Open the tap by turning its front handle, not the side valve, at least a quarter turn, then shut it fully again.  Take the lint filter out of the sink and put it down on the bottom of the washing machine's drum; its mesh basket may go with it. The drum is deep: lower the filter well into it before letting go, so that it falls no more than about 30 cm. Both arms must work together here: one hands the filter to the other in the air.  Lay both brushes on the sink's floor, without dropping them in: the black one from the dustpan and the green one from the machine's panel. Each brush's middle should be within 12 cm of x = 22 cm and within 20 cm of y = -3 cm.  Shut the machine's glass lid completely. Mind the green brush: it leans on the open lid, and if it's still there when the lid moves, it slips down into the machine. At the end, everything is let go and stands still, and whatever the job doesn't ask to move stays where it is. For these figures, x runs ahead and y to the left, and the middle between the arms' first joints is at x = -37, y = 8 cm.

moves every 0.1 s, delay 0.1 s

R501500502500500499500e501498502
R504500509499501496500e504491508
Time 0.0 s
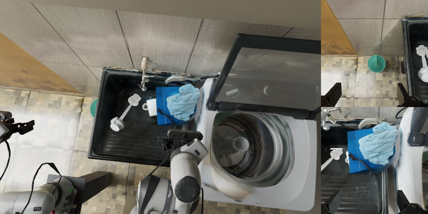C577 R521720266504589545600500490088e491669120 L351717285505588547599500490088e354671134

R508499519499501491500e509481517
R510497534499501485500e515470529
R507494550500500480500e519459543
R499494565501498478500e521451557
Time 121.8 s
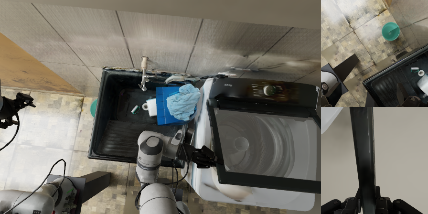C577 R564714236594484470504417555022e505643175 L363702288500600500562500579087e351647170

R495528486512502501490
R495533484513502500490
R496524490510502500490
R496525491511503499490
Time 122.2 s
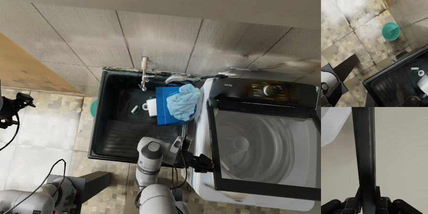C577 R563725230594489469504411545022e505643176 L363702288500600500562500579087e351647170

R496527491512503498490
R495532490513504498490
R496523494510504497490
R496524495511504497490
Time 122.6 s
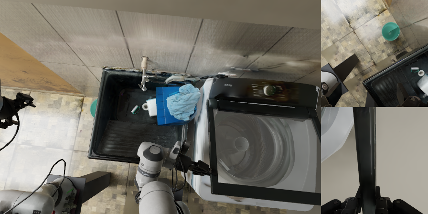C577 R562736225595493469504406533022e503642181 L363702288500600500562500579087e351647170

R496526495512505497490
R496532494513505497490
R496523497510505496490
R496524498511505496490
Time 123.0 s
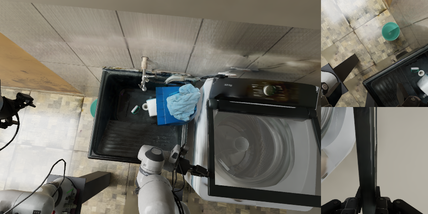C577 R562747222595497469504402521022e501643189 L363702288500600500562500579087e351647170

R496523499510505495490
R496521500510506495490
R496518501509506495490
R496514502508506495490
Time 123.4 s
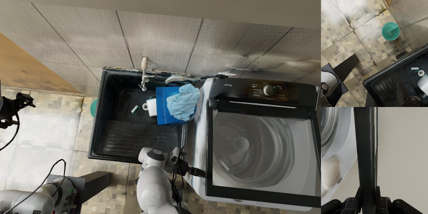C577 R562757220595500469504401511022e498645199 L363702288500600500562500579087e351647170

R496511502506507495490
R497504503504507496490
R497501503504507496490
R497499504503507496490
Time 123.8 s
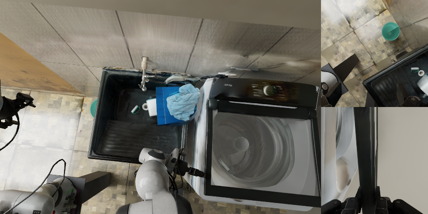C577 R562763219595502469504400506022e496646206 L363702288500600500562500579087e351647170

R497499504503506496490
R497500504503506496490
R497497504503506496490
R497497504503506496490
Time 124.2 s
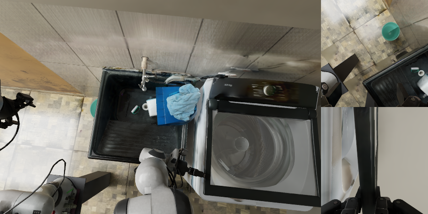C577 R562765219595502469503400503022e495647209 L363702288500600500562500579087e351647170

R497498504503506496490
R497499504503506496490
R497499504503506496490
R497499504503506496490
R497499504503506497490
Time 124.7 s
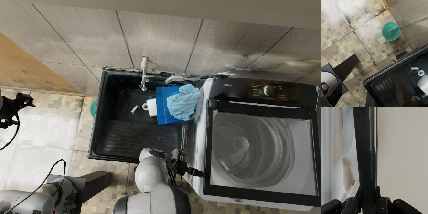C577 R562765219595502469503400502022e495648210 L363702288500600500562500579087e351647170

R497499504502506497490
R497499504502505497490
R497499504501503498490
R497499504
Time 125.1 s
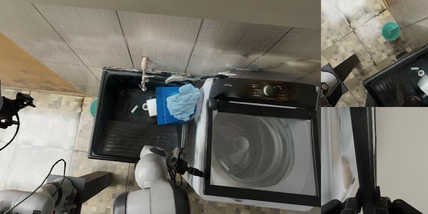C577 R562765219593500464500400501022e494649212 L363702288500600500562500579087e351647170

R497499504
R497499505
R497499505
R497499505
R497499505
R497499505
R497499505500500500519
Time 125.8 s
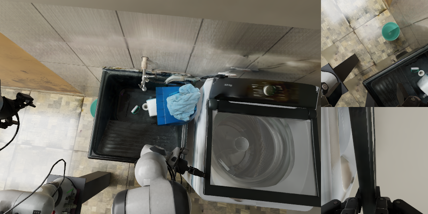C577 R562765219593499464500400500022e494650213 L363702288500600500562500579087e351647170

R497499505500500500519
R497499505500500500519
R498499504500499501513
R499498501
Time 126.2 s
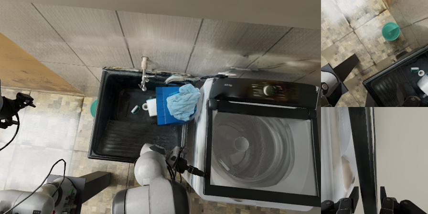C577 R561765220593500463499400499042e494650214 L363702288500600500562500579087e351647170

R500498499
R501498498
R501498498
R501498498
R501498498
R501498499
R501498500
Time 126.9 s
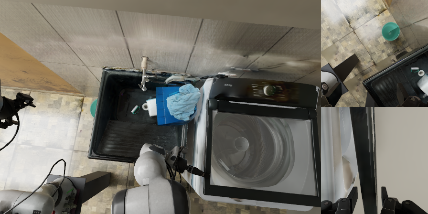C577 R561765220593500463500400500042e493650214 L363702288500600500562500579087e351647170

R487497502
R474497504
R462496504
R456493506
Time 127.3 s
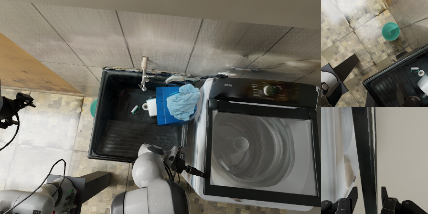C577 R556765220593501464501400500042e492649212 L363702288500600500562500579087e351647170

R453478507499500499540
R452464508499501498540
R452452508500501499540
R452446508501501500535
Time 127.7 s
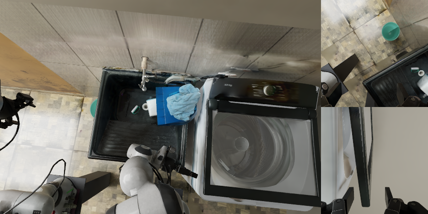C577 R542757222594498465499400502063e489647205 L363702288500600500562500579087e351647170

R466460505502502501525
R480476502502502502516
R492490500501502502507
R497497499
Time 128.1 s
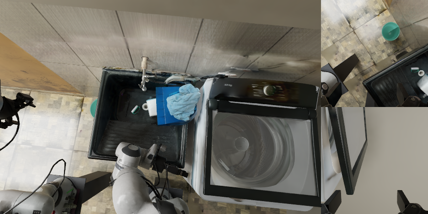C577 R534747223594500466500400500088e491644196 L363702288500600500562500579087e351647170

R498500498
R499500498
hold
hold
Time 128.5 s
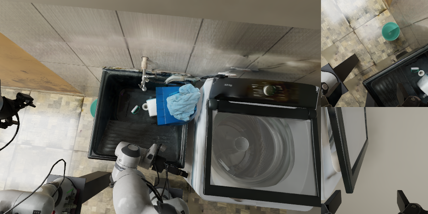C577 R534747223594501465501400500088e492644194 L363702288500600500562500579087e351647170

hold
hold
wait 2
R499501502
R499501502
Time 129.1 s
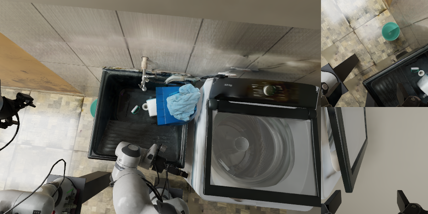C577 R534747223593500464500400501088e492644195 L363702288500600500562500579087e351647170

hold
hold
hold
hold
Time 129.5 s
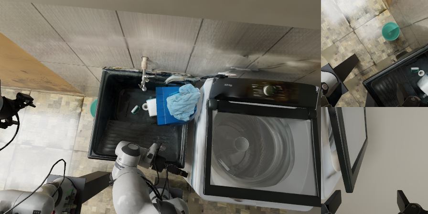C577 R534747223593500464500400501088e491644196 L363702288500600500562500579087e351647170

hold
hold
hold
hold
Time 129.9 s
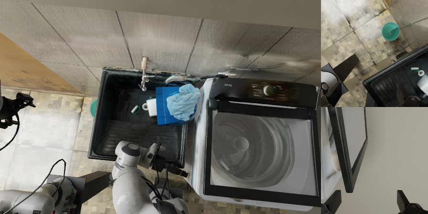C577 R534747223593500464500400500088e491644196 L363702288500600500562500579087e351647170

hold
hold
hold
hold
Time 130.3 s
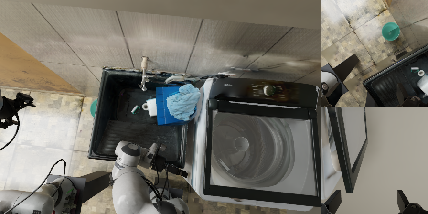C577 R534747223593500464500400500088e491644196 L363702288500600500562500579087e351647170

hold
hold
hold
hold
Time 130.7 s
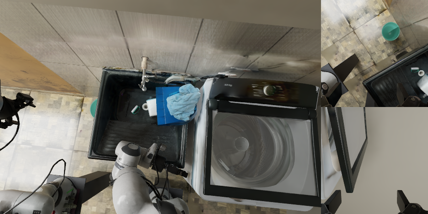C577 R534747223593500464500400500088e491644196 L363702288500600500562500579087e351647170

done
